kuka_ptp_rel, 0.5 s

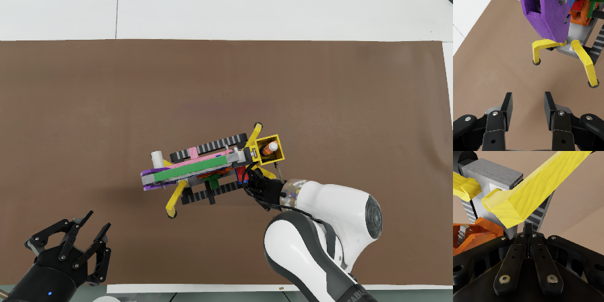R joints 24 2 11 -139 66 156 37, 441 -57 71, 15 55 -82, -83 -38 -41, 0. L joints -13 -59 -18 -163 -10 143 34, 375 256 278, 60 -9 -80, -65 -63 -42, 39. Camera 462 0 748, 11 0 -99, 0 -100 0

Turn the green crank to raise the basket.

R: PTP_REL {A1 0.01, A2 -0.09, A3 0.01, A4 -0.07, A5 -0.07, A6 -0.01, A7 0.11}
R: GRIP(0.0)
L: PTP_REL {A1 -2.38, A2 -0.44, A3 -5.52, A4 -1.86, A5 7.20, A6 4.27, A7 6.75}
L: GRIP(38.5)
